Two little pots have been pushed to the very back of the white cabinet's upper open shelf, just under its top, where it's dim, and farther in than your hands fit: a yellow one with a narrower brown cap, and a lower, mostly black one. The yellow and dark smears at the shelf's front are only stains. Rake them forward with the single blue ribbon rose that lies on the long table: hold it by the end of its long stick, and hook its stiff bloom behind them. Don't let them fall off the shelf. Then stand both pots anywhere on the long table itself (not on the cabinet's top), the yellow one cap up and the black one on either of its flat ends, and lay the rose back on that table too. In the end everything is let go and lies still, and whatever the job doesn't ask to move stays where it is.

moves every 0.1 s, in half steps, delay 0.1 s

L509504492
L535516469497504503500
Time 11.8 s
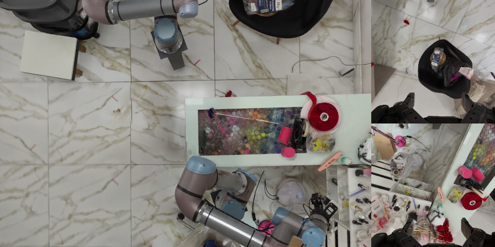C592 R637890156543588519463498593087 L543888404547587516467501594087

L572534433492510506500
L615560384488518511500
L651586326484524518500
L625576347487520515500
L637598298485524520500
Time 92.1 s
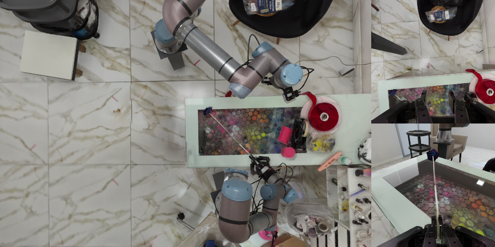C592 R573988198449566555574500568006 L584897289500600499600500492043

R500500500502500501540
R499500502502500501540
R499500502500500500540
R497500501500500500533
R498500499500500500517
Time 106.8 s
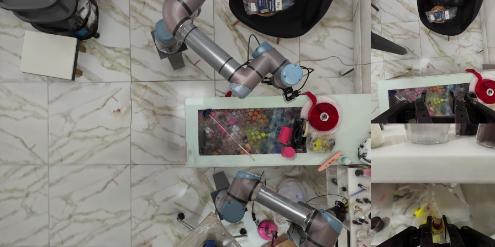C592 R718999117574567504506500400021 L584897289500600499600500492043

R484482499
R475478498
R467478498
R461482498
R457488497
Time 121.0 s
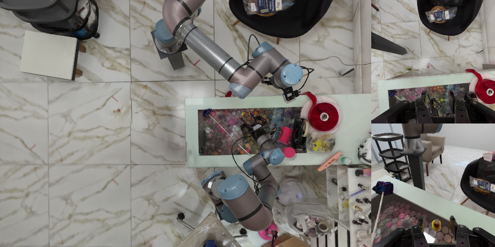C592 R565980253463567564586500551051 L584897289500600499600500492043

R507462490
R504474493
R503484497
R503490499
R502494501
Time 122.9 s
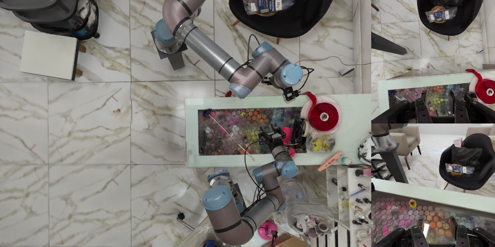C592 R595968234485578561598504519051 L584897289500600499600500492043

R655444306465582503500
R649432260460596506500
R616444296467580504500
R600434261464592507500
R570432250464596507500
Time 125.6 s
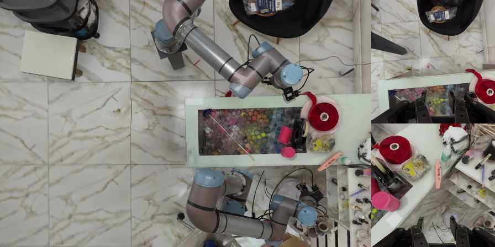C592 R640952161529594520564496424051 L584897289500600499600500492043

R653564455506524483500
R654574453506526483500
R654584453506526481500
R650594452507526479500
R643604454509528480500
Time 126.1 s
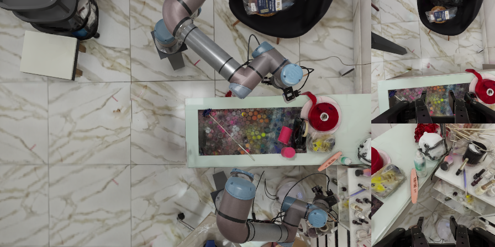C592 R663961154540590518553493416051 L584897289500600499600500492043

R634614455509528478500
R623620458511528478500
R611626462511526478500
R595630466511526478500
R581634470511526478500
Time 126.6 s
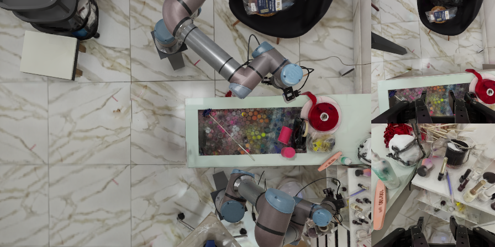C592 R683978147552584515539492408051 L584897289500600499600500492043

R565634475511524478500
R551632479511524478500
R537628484512522481500
R523624488512520481500
R511616493512518483500
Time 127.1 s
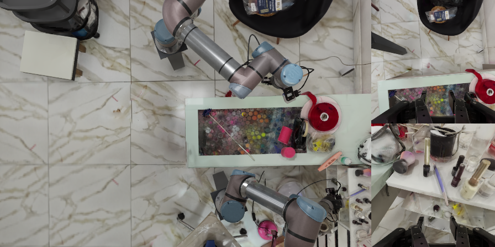C592 R693998143563577512526494404051 L584897289500600499600500492043

R501608496512516483500
R492598499509516484500
R487586502509514486500
R484574505508512488500
R484562505507510490500
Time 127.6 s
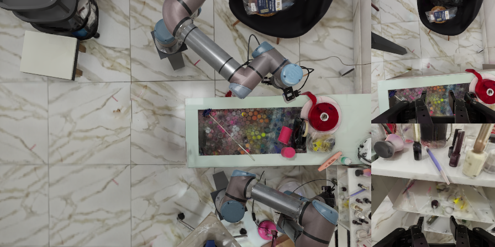C592 R694999142570571510517497402051 L584897289500600499600500492043

R484548505505508491500
R486534504504504495500
R491522503
R493514502
R497508503
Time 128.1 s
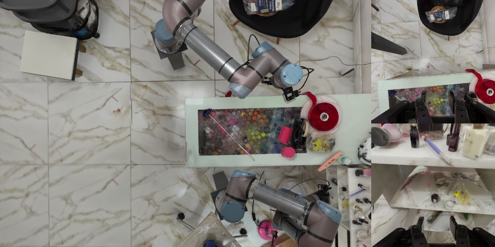C592 R692999143573567509513499401051 L584897289500600499600500492043

R497504503
R499502504
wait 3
R510506503
R522510505
R532514504
R535516503
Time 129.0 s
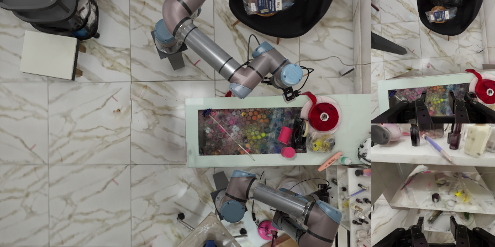C592 R692999143573567510514499401051 L584897289500600499600500492043

R539516504
R541516505
R542518505
R541516505
R541518505
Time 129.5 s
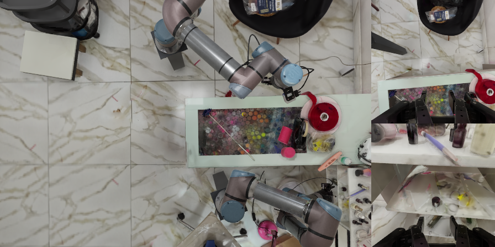C592 R698999144573567510514500401051 L584897289500600499600500492043

R541518503
R541518503
R533514502
R533512502
R530512504
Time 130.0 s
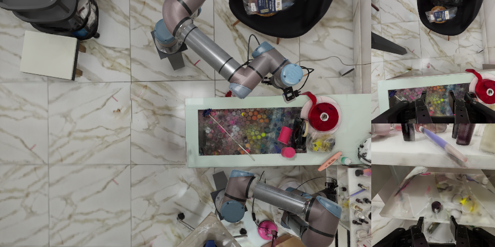C592 R704999145573567510514500401051 L584897289500600499600500492043

R527510502
R527510502
R525510502
R525508502
R518506502
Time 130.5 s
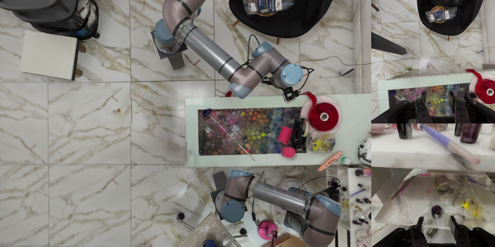C592 R708999145573567510514500401051 L584897289500600499600500492043

R518506502
R518506502
R518506502
R518506502
R515504501
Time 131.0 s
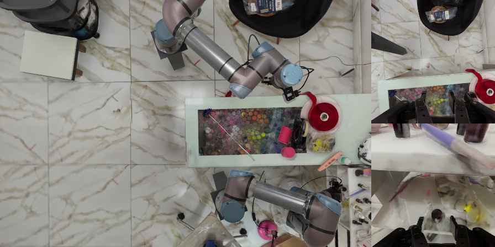C592 R711999146573567510514500401051 L584897289500600499600500492043

R515504501
R513504500
R513504500
R511502499
R511502499
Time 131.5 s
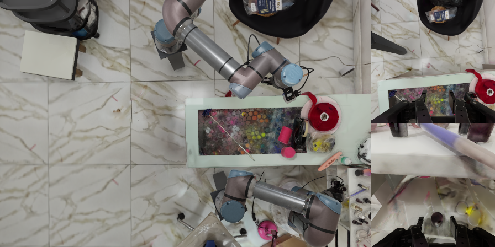C592 R713999146573567510514500401051 L584897289500600499600500492043

R510502501
R508502501
R508502501
R508502501
R509502499
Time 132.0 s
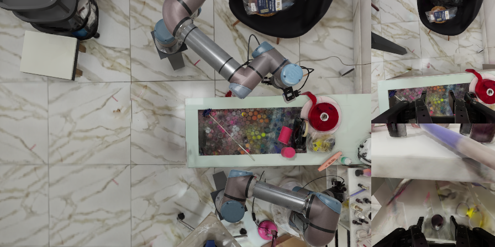C592 R714999146573567510514500401051 L584897289500600499600500492043

R509502499
R509502499
R508504501
R508504501
R506502500
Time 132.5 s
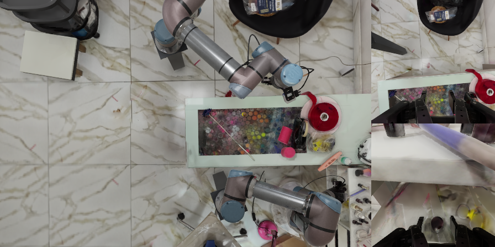C592 R716999146573567510514500401051 L584897289500600499600500492043

R504502499
hold
hold
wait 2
R501500498500502500460
R500500500500502500460
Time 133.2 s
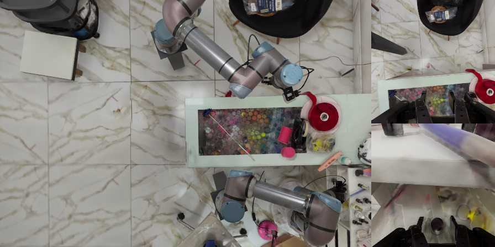C592 R716999146573567510514499401051 L584897289500600499600500492043

R500500500500500500460
hold
R500500500501500498463
R500500500501500498477
R500498500501500498477
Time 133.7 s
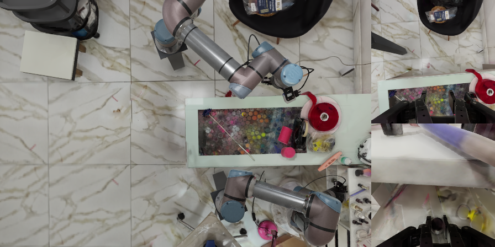C592 R716999146573567509513500401024 L584897289500600499600500492043

R500500500500500500477
R492490498
R484482497
R474478496
R468476494
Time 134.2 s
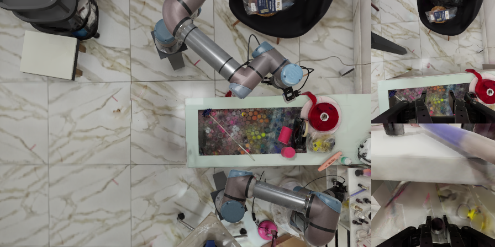C592 R715999146573567510513500401024 L584897289500600499600500492043

R462480494
R458484493
R458488493
R456492492
R454494493
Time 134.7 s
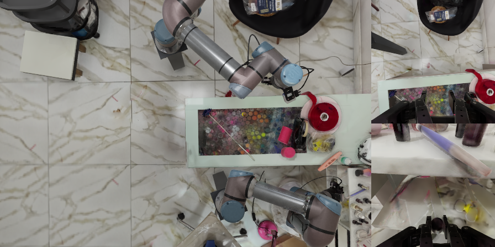C592 R710999146573567510513500401024 L584897289500600499600500492043

R454494493
R454494493
R454496493
R452496493
R452496493
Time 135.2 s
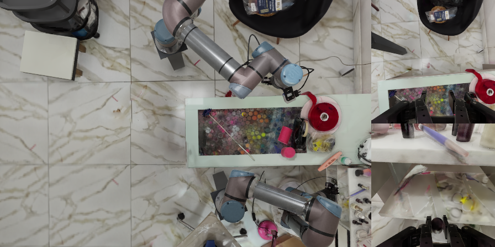C592 R703999145573567510513500401024 L584897289500600499600500492043

R452498493
R452500493
R456500494
R458500495
R462500494
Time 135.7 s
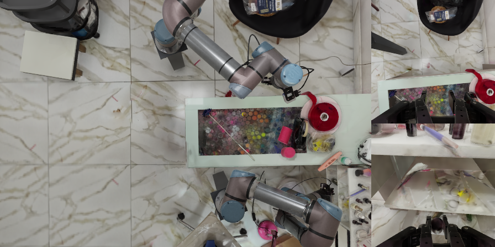C592 R696999144574567510513500401024 L584897289500600499600500492043

R470500496
R472492495
R474484496
R476472496
R480462498
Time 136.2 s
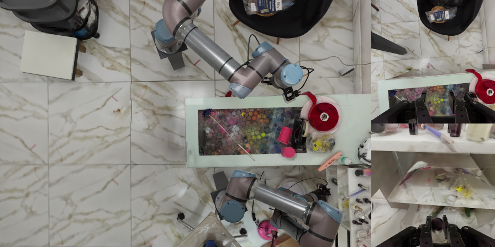C592 R691999143573567510513500401024 L584897289500600499600500492043

R484454497
R488454498
R492466498
R494476498
R496486499
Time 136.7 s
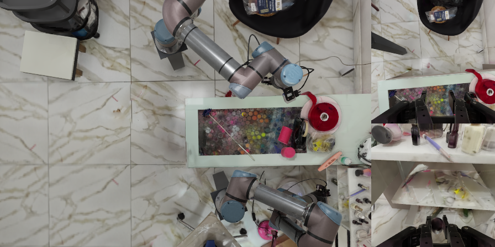C592 R689999143573567510513500401023 L584897289500600499600500492043

R498492499
R500494500
hold
hold
hold
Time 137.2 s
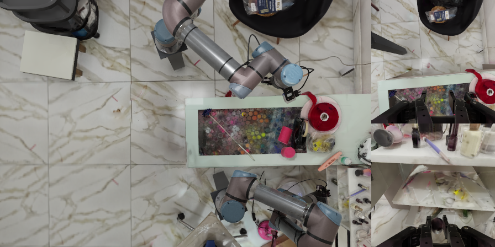C592 R688999143573567510513500401023 L584897289500600499600500492043

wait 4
R500500500
R502494501
R506482500499496502490
R510470501497494503490
R515454501496492505490
R516440501496490507490
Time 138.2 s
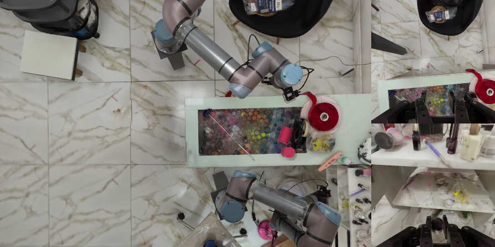C592 R689999142573568510514499401023 L584897289500600499600500492043

R518424504495488509490
R515410507495486509490
R510396509494482511490
R504386514494480511490
R494374519492478512490
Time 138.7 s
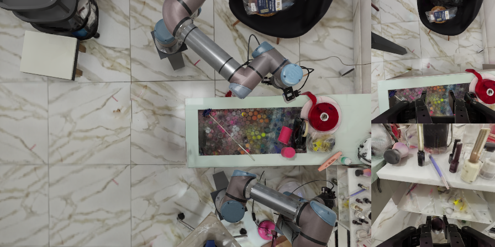C592 R691999143569571513521497402023 L584897289500600499600500492043

R482366524492478512490
R469360530492476512490
R453356535494476513490
R438354541494474513490
R424354547494472513490
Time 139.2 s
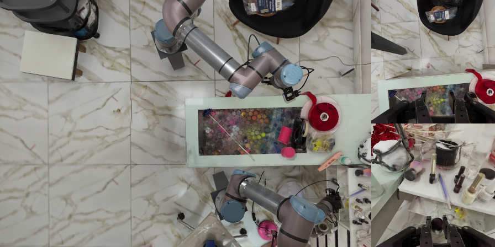C592 R689985146563576518532495406023 L584897289500600499600500492043

R407356552494472513490
R394362556494472513490
R380368560494472513490
R368378564496472513490
R359388566496472513490
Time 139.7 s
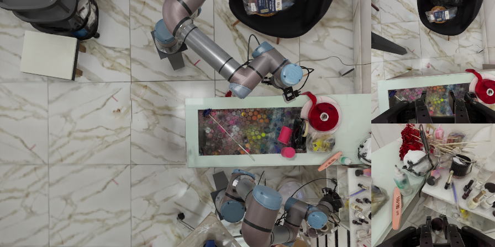C592 R675964154554581523546495411023 L584897289500600499600500492043

R352400568496472511490
R348412568496472511490
R346424568499474510490
R346436566499474510490
R349448563499476508490
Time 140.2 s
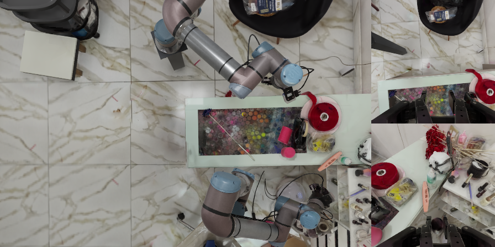C592 R654948164546584529559496419023 L584897289500600499600500492043

R356460561499478508490
R366470556500480506490
R378478551500482506490
R393484545500484506490
R410490538501486504490
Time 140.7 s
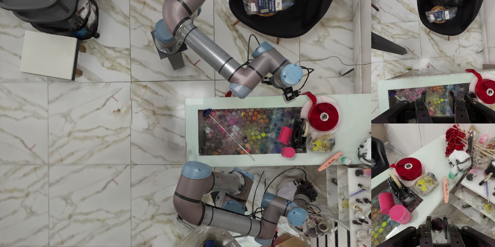C592 R633942172539586533567498426023 L584897289500600499600500492043

R428494529501490504490
R447496521501492503490
R467498512
R481498506
R491500503
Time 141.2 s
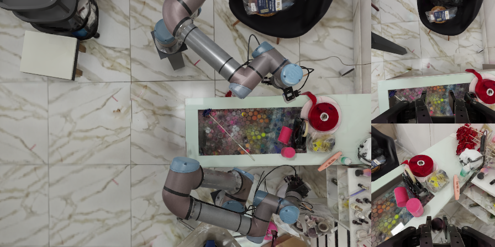C592 R622941177535587535571500430023 L584897289500600499600500492043

hold
hold
hold
R501506509500496500490
R500518534502480501490
R495538574506456500490
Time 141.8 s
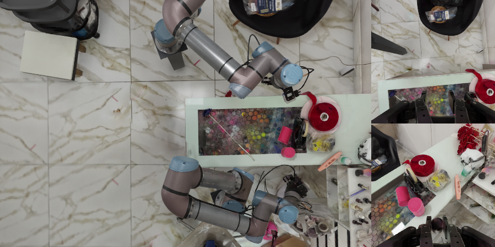C592 R622941177535587536572500431023 L584897289500600499600500492043

R483564623510430501490
R462590669517404499490
R431614707521386499490
R437594669519406500490
R403606683523398499490
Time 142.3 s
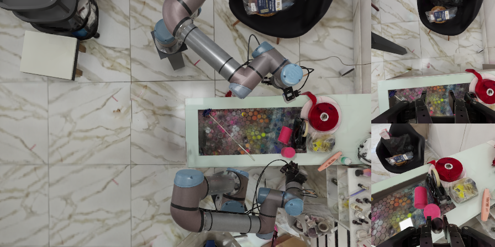C592 R618951196518584551592503462023 L584897289500600499600500492043

R370614687528394498490
R387592646521416499490
R357600651526410498490
R334602642528410498490
R316602634530410499490
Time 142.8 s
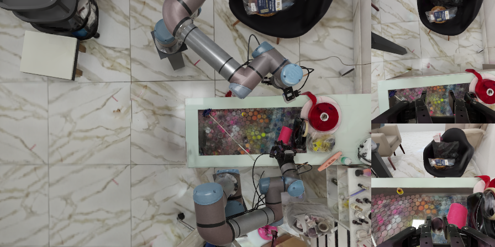C592 R602966221490577563599504511023 L584897289500600499600500492043

R320594614529418501490
R351572584523438501490
R397548553516458501490
R436528528510476501490
R466516514506488502490
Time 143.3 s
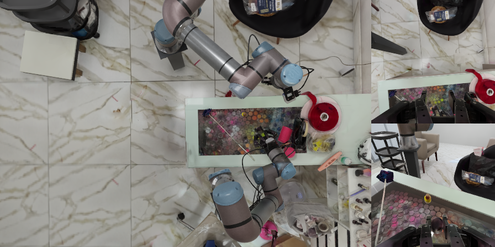C592 R579979237465568564588500547023 L584897289500600499600500492043

R483508507502494501490
R492504504
R497502503
hold
hold
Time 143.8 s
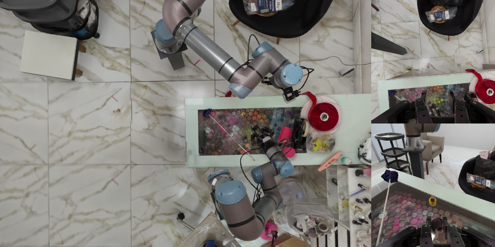C592 R576980238462567564586500551023 L584897289500600499600500492043

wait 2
R503508499
R501516498
R501522498
R499526497
R499526497
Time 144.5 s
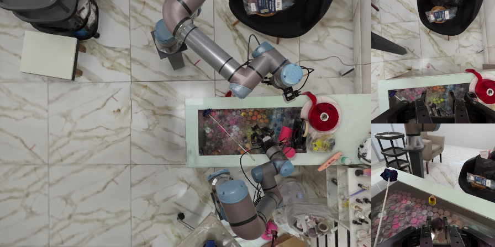C592 R576981238462567564586500551023 L584897289500600499600500492043

R499526497
R499522497
R498520499
R500518500
R500516500
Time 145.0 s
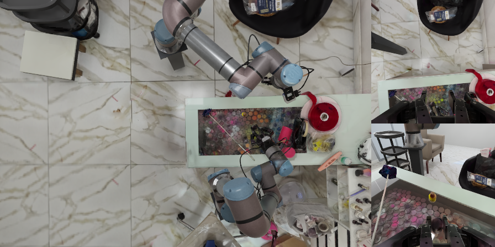C592 R576985238462567564586500551023 L584897289500600499600500492043

R498516499
R498514499
R498514499
R498512499
R498510499
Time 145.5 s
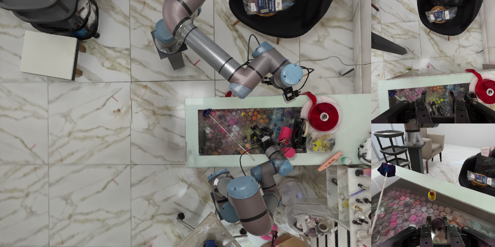C592 R577987238463567564586500551023 L584897289500600499600500492043

R499510497
R499510497
R499510497
R498508499
R498508499
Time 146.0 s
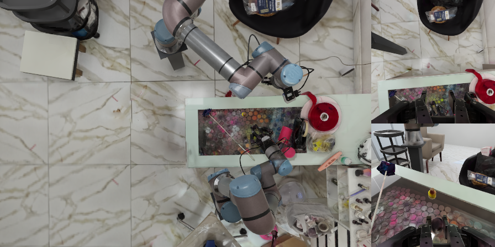C592 R576989238462567564586500551023 L584897289500600499600500492043

R498508499
R498508499
R498510499
R499510497
R499508497
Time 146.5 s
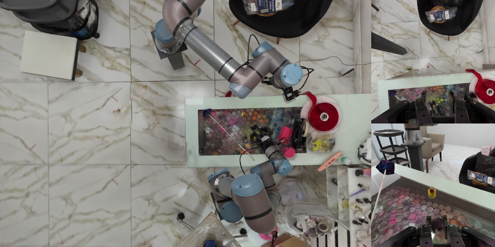C592 R577990238463567564586500551023 L584897289500600499600500492043

R499504497
R498502499
hold
hold
R498500499500500500528
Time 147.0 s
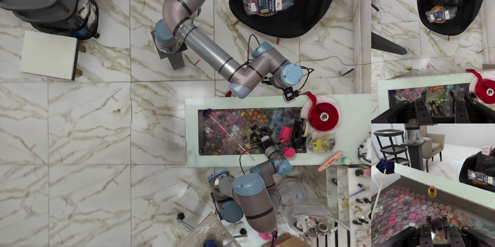C592 R576990238462567564586500551023 L584897289500600499600500492043

R498500499500500500528
R500500500500500500528
R500500500500500500528
R500500500500500500521
hold
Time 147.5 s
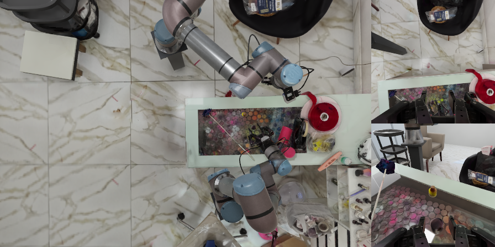C592 R576991238462567564586500551049 L584897289500600499600500492043

R503488497
R504476493
R507466490
R511460487
R511458487
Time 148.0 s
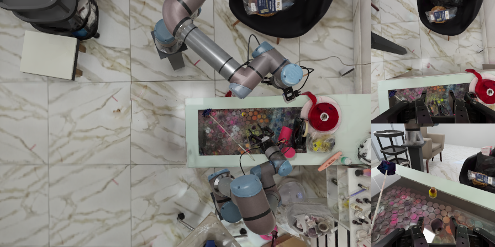C592 R576988238462567564586500551051 L584897289500600499600500492043

R511456485
R509454484
R509454484
R509454484
R509454484
